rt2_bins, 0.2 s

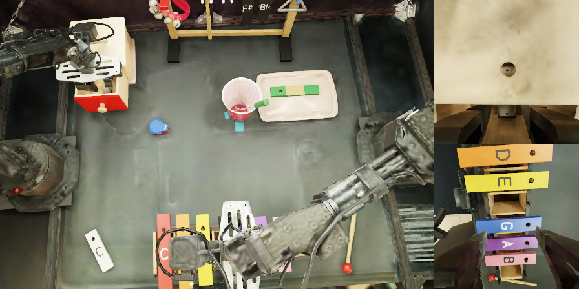R -217 -9 225, 0 18 -98, 100 0 0, 59. L 214 299 60, 9 1 -100, 4 -100 0, 34. Camera -201 6 854, 28 0 -96, -6 -100 -1

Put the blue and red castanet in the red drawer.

0 128 128 128 128 128 128 0 128 128 149 129 128 128 111
